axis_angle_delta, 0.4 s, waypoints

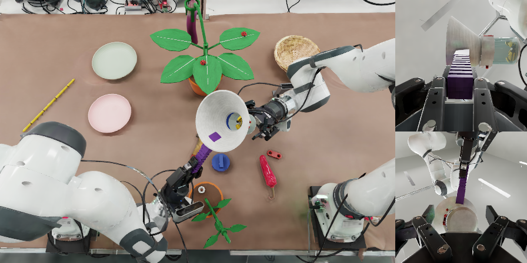R 199 -126 326, -55 75 38, -81 -59 0, 83. L 83 27 364, 51 -50 70, 33 -64 -70, 23. Camera -84 17 1053, 35 1 -94, 0 -100 -1

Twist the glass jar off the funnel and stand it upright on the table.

right position: 0.8 -1.3 1.6; rotation: 0.62 0.77 -0.14 16.6; gripper: 8.2
left position: 0.0 -0.7 1.0; rotation: 0.87 -0.36 -0.34 1.5; gripper: 0.0
